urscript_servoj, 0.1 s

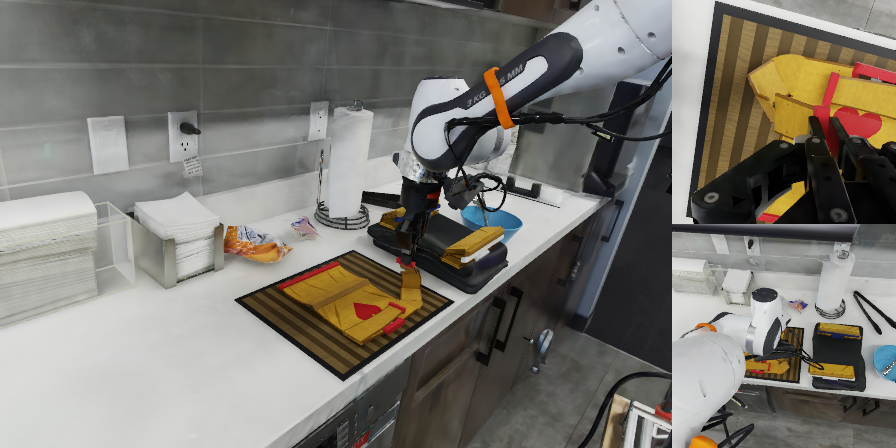R joints -23 5 10 -129 -1 135 -21, 519 -121 123, -1 0 -100, -13 99 0, 10. Camera 181 638 538, 52 -75 -41, -79 -60 11
servoj([-0.3954, 0.0946, 0.1673, -2.2483, -0.0108, 2.3560, -0.3624])
rq_move(225)

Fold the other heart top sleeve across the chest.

servoj([-0.3144, 0.0835, 0.2049, -2.3298, -0.0187, 2.4291, 0.0274])
rq_move(255)
